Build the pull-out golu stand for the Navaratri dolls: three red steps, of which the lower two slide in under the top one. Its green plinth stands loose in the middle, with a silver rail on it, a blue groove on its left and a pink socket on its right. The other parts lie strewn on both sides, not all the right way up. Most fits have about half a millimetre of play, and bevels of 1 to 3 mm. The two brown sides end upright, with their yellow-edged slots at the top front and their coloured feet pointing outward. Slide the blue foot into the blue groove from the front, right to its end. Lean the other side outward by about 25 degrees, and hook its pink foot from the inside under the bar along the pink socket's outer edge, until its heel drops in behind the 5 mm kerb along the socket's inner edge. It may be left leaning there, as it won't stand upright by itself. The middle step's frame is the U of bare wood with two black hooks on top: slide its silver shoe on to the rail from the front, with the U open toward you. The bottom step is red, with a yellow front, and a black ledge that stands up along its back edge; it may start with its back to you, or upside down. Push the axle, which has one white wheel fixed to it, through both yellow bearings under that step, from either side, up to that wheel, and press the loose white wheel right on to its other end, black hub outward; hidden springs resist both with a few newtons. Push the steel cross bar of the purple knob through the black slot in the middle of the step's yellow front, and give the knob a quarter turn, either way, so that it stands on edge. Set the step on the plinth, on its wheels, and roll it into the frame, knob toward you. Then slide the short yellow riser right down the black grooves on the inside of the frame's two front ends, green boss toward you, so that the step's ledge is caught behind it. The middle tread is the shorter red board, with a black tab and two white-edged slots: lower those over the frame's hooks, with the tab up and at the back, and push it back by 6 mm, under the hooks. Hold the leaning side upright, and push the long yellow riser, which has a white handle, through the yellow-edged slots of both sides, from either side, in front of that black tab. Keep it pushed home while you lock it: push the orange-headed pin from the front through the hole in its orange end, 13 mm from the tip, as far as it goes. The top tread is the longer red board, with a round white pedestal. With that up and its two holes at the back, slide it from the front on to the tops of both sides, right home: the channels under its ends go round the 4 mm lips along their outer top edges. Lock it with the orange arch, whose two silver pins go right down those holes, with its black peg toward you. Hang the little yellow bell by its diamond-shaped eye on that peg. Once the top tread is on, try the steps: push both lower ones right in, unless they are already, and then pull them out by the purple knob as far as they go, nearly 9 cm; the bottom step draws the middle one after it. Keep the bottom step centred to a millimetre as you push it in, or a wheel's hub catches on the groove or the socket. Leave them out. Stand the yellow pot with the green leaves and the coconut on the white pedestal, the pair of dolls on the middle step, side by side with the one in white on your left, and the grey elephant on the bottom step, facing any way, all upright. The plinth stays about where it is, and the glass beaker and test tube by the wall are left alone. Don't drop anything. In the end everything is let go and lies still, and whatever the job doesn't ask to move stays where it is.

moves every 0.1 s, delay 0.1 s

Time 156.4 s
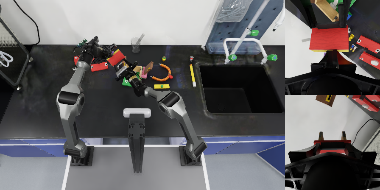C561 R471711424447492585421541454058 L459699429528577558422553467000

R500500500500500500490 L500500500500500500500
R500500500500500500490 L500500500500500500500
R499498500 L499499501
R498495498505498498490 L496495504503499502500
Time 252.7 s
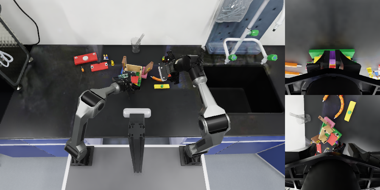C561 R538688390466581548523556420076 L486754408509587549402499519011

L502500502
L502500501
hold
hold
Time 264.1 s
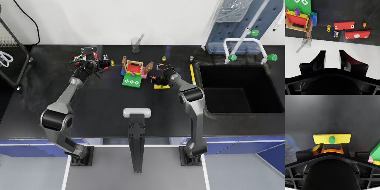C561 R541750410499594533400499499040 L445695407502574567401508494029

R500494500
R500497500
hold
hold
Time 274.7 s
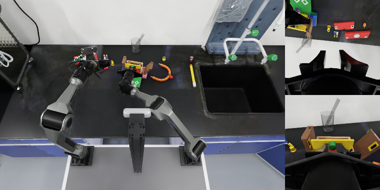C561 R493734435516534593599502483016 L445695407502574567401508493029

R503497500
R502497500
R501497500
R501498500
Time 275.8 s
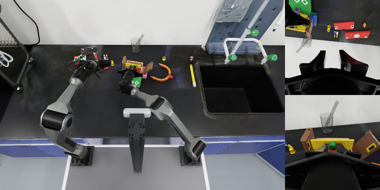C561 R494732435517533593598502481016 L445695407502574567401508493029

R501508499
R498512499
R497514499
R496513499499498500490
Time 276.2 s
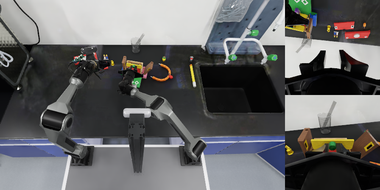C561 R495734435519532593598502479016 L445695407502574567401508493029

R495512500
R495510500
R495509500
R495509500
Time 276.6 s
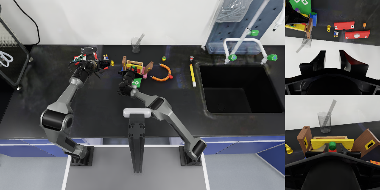C561 R495735435519532593598502480016 L445695407502574567401508493029

R495509500
R495509500
R496509500
R496508500
R496508500
R496507499
R497507499
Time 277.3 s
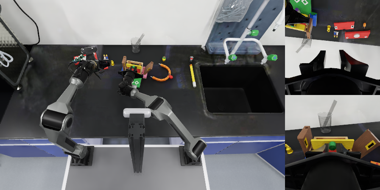C561 R494735435518531593598502480016 L445695407502574567401508493029

R497507499
R497506499
R498506499
R498506499
R499505499
R499505499
R499505499
R499504499
R500504500
R500504500
R500503500
R500503499
R499503499
R500503500
R500503500
R500503500
R499503499
R499503499
R500503500
R500503500
R500502500
R499498500
R500493500
R500489500
R499485500
R499486500
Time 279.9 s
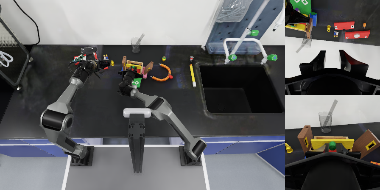C561 R494735435518532593598501481016 L445695407502574567401508493029

R500486500
R501486500
R501486500
R501486500
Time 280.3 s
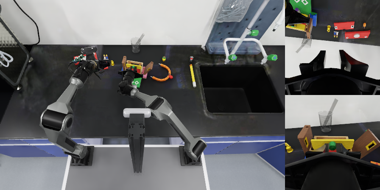C561 R494735435518533593598501481016 L445695407502574567401508493029

R501486500
R501487500
R501489500
R505486501502501498490
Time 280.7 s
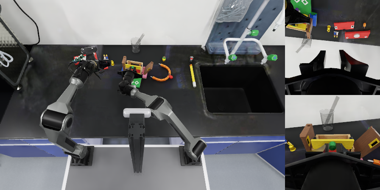C561 R493736435516536592598504482016 L445695407502574567401508493029

R504486501502501497490
R504487501502501498490
R503488501
R503490501
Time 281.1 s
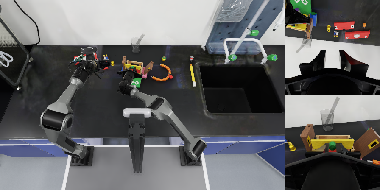C561 R493734434515535592598503482016 L445695407502574567401508493029

R503493501
R503496501
R502498502
R501499502
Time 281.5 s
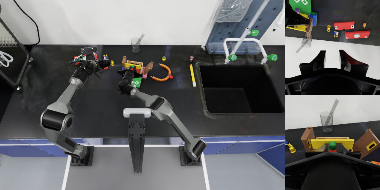C561 R493733434516534592598503481016 L445695407502574567401508493029

R501499501
R501499501
hold
hold
hold
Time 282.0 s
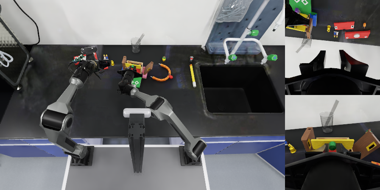C561 R493733434516534593598502482016 L445695407502574567401508493029

R499506499500500499490
R497511498499499499490
R496513497
R496515497
R495517497498498499490
R495517497
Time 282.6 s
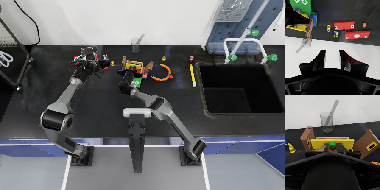C561 R493734435517534593598502482016 L445695407502574567401508493029

R495518497
R497514498499499500490
R500510499499500500490
R500508499
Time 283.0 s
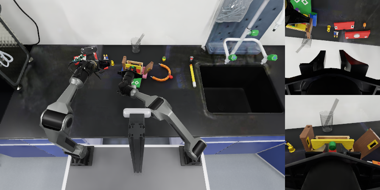C561 R493735435517533593598503481016 L445695407502574567401508493029

R499508499
R500509499
R499508499
R499508499
R499509499
R499507499
R499505499
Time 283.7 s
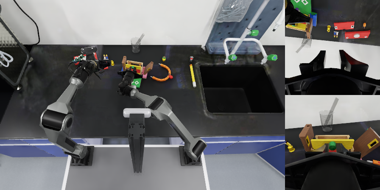C561 R493736435517533593598503481016 L445695407502574567401508493029

R499504499
R499504499
R499503499
R499503499
R499502499
hold
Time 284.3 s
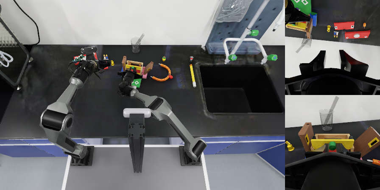C561 R493737435517534593598502481016 L445695407502574567401508493029

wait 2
R500503501
R500506502501500501490
R499508502
R499509503
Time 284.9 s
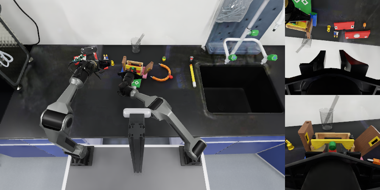C561 R493739435517534592598502482016 L445695407502574567401508493029

R499508503
R498505502
R498504502
R499504501501500501490
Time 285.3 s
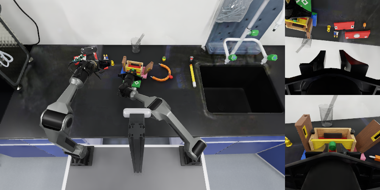C561 R493742435517535592598502481016 L445695407502574567401508493029

R499503501
R499505500
R500507500499500501490
R500507500
R499507500
R501503500500500500490
R502499500
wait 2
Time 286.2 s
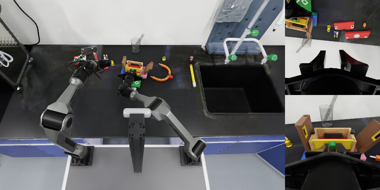C561 R493742435516534592598502482016 L445695407502574567401508493029

hold
hold
R501500500501501500520 L498501509502498501509
R501500500501501500520 L495503518503497501509
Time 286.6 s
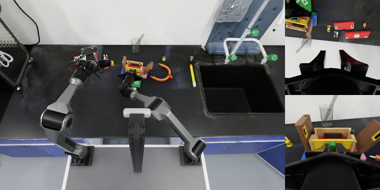C561 R493742435516534593598502482020 L445695407501574567401508493034

R502500501501501500515 L493509530503496502505
R501500500 L491512538503495502500
L491510535503495502500
L490511535504495502500
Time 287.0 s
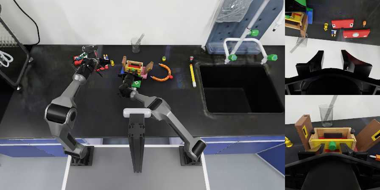C561 R493743435516534593598503482035 L443701417497573568401506488038

L490511536504496502500
L489512539505495502500
R499495495 L488514538505495503500
R497492490 L487515537505495503500
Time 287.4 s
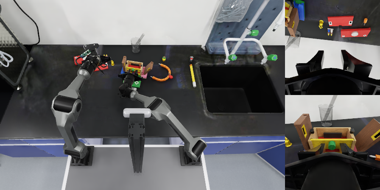C561 R493743434517534593598502481035 L440709428491572569401504483038

R495490486501499500500 L486515536505496503500
R498482485501500501500 L486514534505496502500
R502477485501502502500 L486514533505497502500
R506475486501504502500 L486513532506497502500
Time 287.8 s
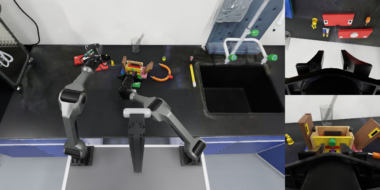C561 R493740430517534593598502481035 L436720439487571570402503479038

R515470491501505502500 L486514530506497503500
R522467495501506503500 L487513528506497502500
R527464499502506503500 L487513527505497502500
R523473501501505502500 L490502520505498502500
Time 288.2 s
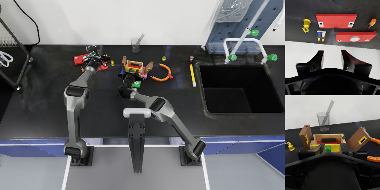C561 R497729428520532593597504477035 L432732448483569570403501476038

R525474503501505502500 L491501517505498502500
R527473504501504503500 L491503517505499502500
R530469505502504503500 L490507519505499501500
R531466506502504504500 L490507518504499501500
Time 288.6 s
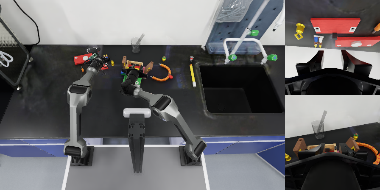C561 R505720429524530592596507473035 L430741453482568571403501475038

R530466506503504503500 L490502516504499501500
R529468506503503503500 L492498514504499501500
R520480504 L494488511505499501500
R521481504501501501500 L495484509505499501500
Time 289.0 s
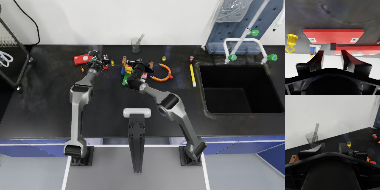C561 R515708430528527592594513467035 L428751457482569570403500475038

R523479503501501501500 L495482508505499501500
R527474504502501502500 L495482509505500501500
R520480504 L495480507504499501500
R520481503502501501500 L495477506504499501500
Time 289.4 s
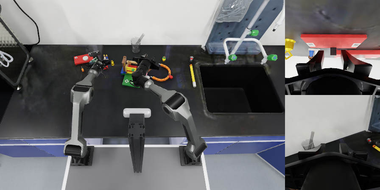C561 R523699431531526592592517464035 L428754458482568571403501475038

R522480501502501500500 L496474505504499501500
R527477501502501501500 L496473504504499502500
R520483502 L497473503504499502500
R521483501501500500500 L497473503504499501500
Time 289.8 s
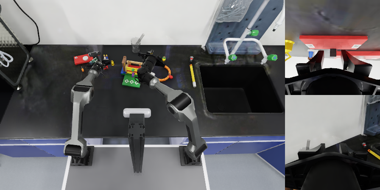C561 R532691430534523591590520461035 L428754458482568571403501475038

R522482499501500500500 L497475503504499501500
R526479498502501500500 L497479502503499501500
R518486500 L498487501
R519486499501500500500 L498496500
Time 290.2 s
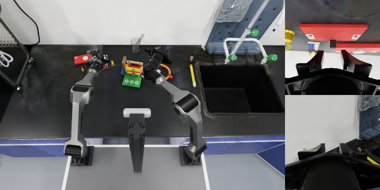C561 R540683428537521590588523458035 L427747459481565574403501475038

R521485497501500500500
R527482496502500500500
R518488499
R518489497501500500500
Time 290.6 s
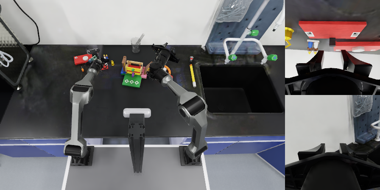C561 R548676426540518590586526456035 L427747459481565573403501474038

R519488495501500500500
R524485493502500500500
R516491497
R517493495500500500500
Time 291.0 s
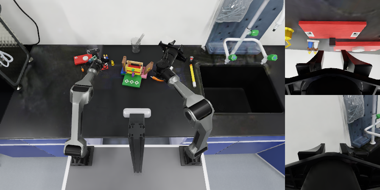C561 R559668421544515589583530453035 L427747459481565574403501474038

R517495494500500500500
R519495493500501500500
R512500498
R508502499499499500500
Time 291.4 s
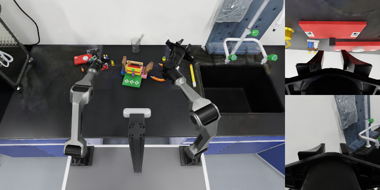C561 R566662417547513587581533451035 L427747459481565574403501474038

R507504500498499499500
R507505500
R505506502498499499500
R502507503
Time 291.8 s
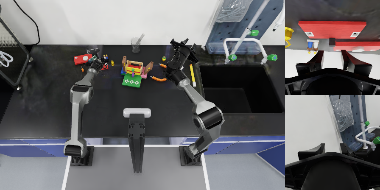C561 R570659414549511586580534450035 L427747459481565573403501474038

R498510506497498499500
R498511507497498499500
R499511507497498499500
R500510506497498499500
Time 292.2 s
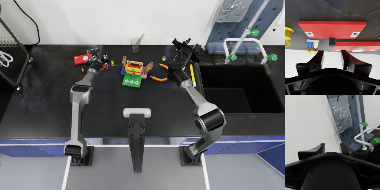C561 R572658412550511586579535450035 L427747459481565573403501474038

R500510505497498499500
R498511506497498499500
R496513509497497499500
R495514510496497498500
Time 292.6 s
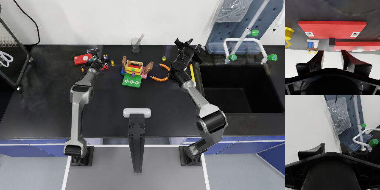C561 R574656411551510586578536449035 L427747459481565573403501474038

R494514511496497498500
R492514512496497498500
R492514512496497499500
R492514512497497499500
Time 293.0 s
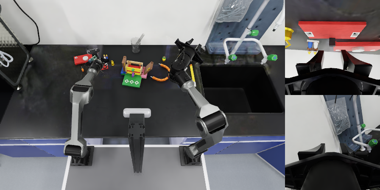C561 R574656410551511585578535449035 L427747459481565573403501474038

R493513511497497499500
R494509509498497499500
R496505505
R499502502
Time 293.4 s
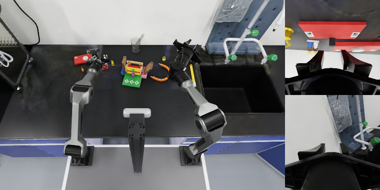C561 R573660413549513586580533450035 L427747459481565573403501474038

hold
hold
hold
hold
hold
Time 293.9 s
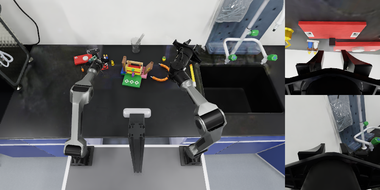C561 R573660413548513587580533450035 L427747459481565573403501474038

hold
L500504502
L499510504
L499514507
L498514509
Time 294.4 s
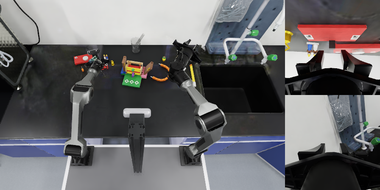C561 R573660413548512587580533450035 L427751460481566573403500474038

L499511509
L500508508
L500505507
L500502507
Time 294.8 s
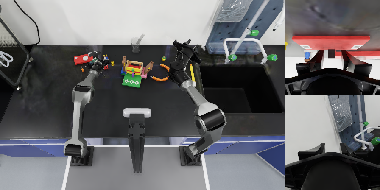C561 R573660413548512587580533450035 L426756462480566572403500474038

L501500505
L501500503
L501500502
L501499502
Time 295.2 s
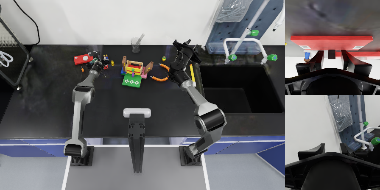C561 R573660413548512587580533450035 L426756462480566573403500474038

L501499502501501499462
L500499501500501499462
L501499501500501500477
L501500500500500500486
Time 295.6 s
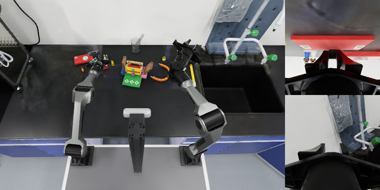C561 R573660413548512587580533450035 L426756463481565573403500475015

L501500500500500500486
L500500500500500500486
L499491499500499500490
L498483499
L499478499
L500474500
